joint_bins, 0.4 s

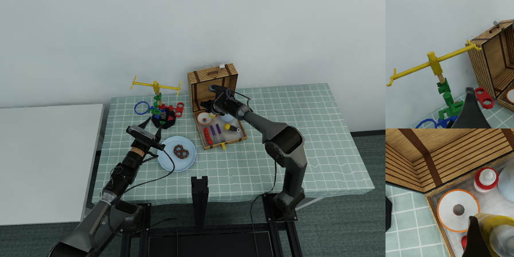R joints 35 111 -87 -18 47 55, 418 -69 142, 50 4 -87, -23 -96 -17, 33. L joints -20 50 -23 10 -16 9, 276 177 283, 91 -41 -9, -42 -84 -35, 41. Camera -155 49 981, 50 -1 -87, -7 -100 -2

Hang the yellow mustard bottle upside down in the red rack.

128 108 129 171 120 100 0 123 144 116 151 117 141 114
